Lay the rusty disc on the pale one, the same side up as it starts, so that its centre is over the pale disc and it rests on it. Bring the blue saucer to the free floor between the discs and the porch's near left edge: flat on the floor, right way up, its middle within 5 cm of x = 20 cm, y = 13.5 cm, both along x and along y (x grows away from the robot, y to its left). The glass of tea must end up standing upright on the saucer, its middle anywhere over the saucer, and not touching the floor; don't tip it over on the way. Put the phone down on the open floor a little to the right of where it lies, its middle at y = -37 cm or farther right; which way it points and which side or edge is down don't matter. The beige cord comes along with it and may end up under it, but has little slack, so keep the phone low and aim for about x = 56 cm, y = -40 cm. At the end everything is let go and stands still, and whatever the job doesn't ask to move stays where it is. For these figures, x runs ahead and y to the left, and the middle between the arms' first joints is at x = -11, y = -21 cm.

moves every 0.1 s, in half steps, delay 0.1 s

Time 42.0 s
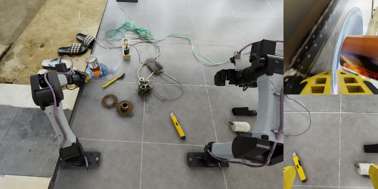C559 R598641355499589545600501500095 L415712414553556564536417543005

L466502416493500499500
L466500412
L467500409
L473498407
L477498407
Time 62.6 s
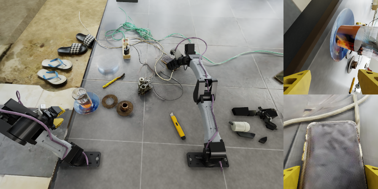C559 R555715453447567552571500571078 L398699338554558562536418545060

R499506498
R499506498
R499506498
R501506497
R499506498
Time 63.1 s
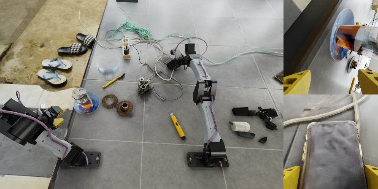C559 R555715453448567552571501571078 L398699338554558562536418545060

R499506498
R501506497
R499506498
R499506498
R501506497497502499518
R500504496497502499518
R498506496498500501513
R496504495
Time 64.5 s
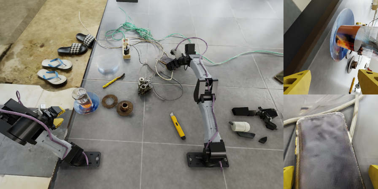C559 R556715452450569553572500569094 L398699338554558562536418545060

R532400465
R537370462508496503500
R535352467515494504500
R514356493525492506500
R504338505536488505500
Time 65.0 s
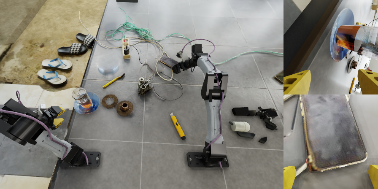C559 R567713440454578543576511564094 L398699338554558562536418545060

R489350519540486505500
R487354520540484505500
R483354524540482505500
R480364527540482505500
R479370530541484507500
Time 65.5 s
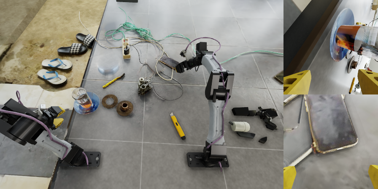C559 R570707436455579542577511563094 L398699338554558562536418545060

R476372534541484507500
R475372535543484506500
R474370537544484508500
R474370537544484508500
R475380536541486507500
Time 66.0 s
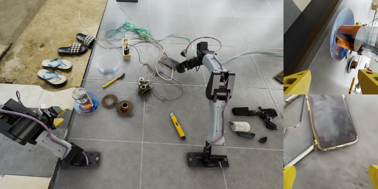C559 R570704436454578543576510564094 L398699338554558562536418545060

R480406532534488506500
R485442525522492505500
R493478517512496503500
R497500508
R501510502
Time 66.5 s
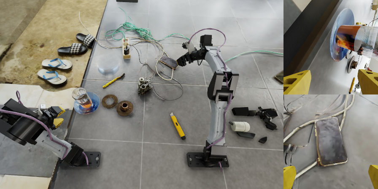C559 R568690440449568552572501569094 L398699338554558562536418545060

R502512499
R502514499
R502514499
R501514497
R502514499
R502512499
R502512499
R502512499
R501512497
R502512499
R502512499
R501512497
R502510499
R502508499
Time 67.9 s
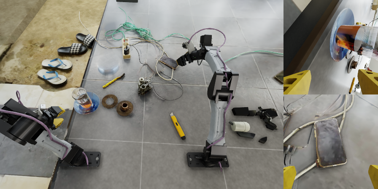C559 R568690441449568553572501569094 L398699338554558562536418545060

R502508499
R501504497
hold
hold
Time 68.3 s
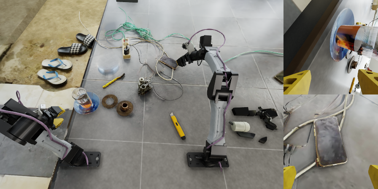C559 R568691441449568552572501569094 L398699338554558562536418545060

done
